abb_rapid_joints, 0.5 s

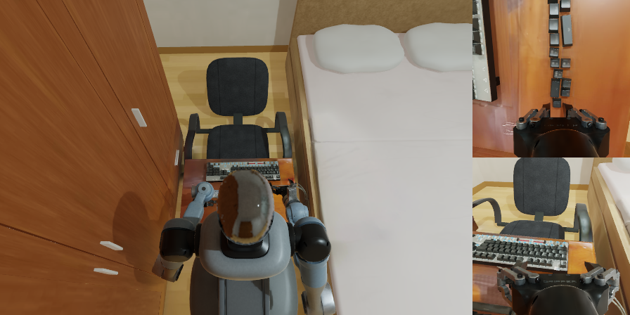R joints -89 80 30 116 6 -31 -5, 410 -205 140, 79 13 -60, 15 -99 -2, 104. L joints 65 -74 -12 -102 84 23 81, 335 213 18, 17 12 -98, -99 -2 -17, 24. Camera -166 15 1526, 46 1 -89, -1 -100 -1
T_ROB_R: MoveAbsJ [-88.7,80.3,30.2,115.8,6.3,-30.7,-4.7], vmax, fine, tool0;
T_ROB_R: g_MoveTo 103.6;
T_ROB_L: MoveAbsJ [64.8,-73.6,-11.8,-101.9,83.7,23.4,80.9], vmax, fine, tool0;
T_ROB_L: g_MoveTo 23.5;

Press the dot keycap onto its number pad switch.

T_ROB_L: MoveAbsJ [64.9,-73.7,-11.7,-101.9,83.7,23.4,80.8], vmax, fine, tool0;
T_ROB_L: g_MoveTo 9.4;
